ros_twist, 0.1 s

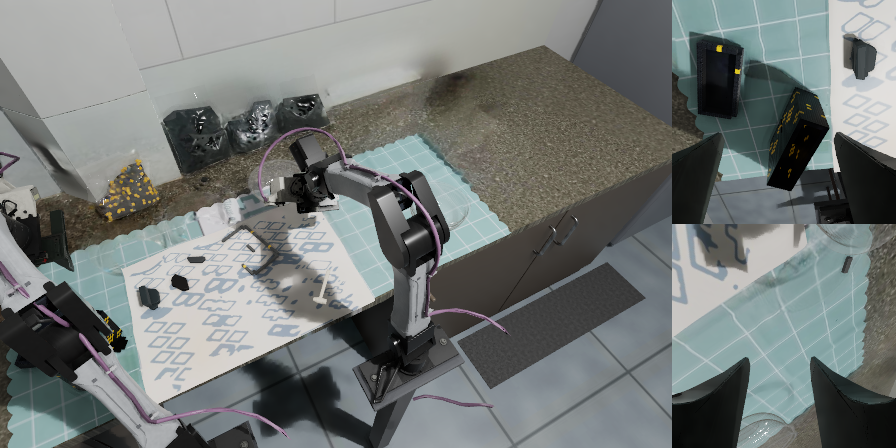R 429 -242 108, 52 -9 -85, 81 -27 52, 46. L 417 370 210, 33 -6 -94, -16 -99 1, 86. Camera -218 61 901, 55 -28 -79, -45 -89 0

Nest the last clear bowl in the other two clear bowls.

right_twist: {linear: {x: 0.064, y: 0.049, z: -0.013}, angular: {x: -0.13, y: -0.15, z: 0.64}}
right_gripper: {position: 0.046}
left_twist: {linear: {x: 0.000, y: 0.000, z: 0.000}, angular: {x: 0.00, y: 0.00, z: 0.00}}
left_gripper: {position: 0.087}
